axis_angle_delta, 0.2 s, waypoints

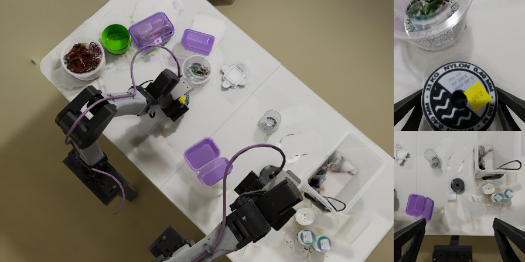R 271 -240 308, 44 2 -90, 1 -100 -2, 90. L 352 182 18, 48 -8 -87, -17 -99 0, 89. Camera 73 -186 1379, 18 17 -97, 69 -72 0

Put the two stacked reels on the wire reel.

left position: 0.1 0.0 0.0; rotation: -0.12 0.12 0.99 0.6; gripper: 5.6
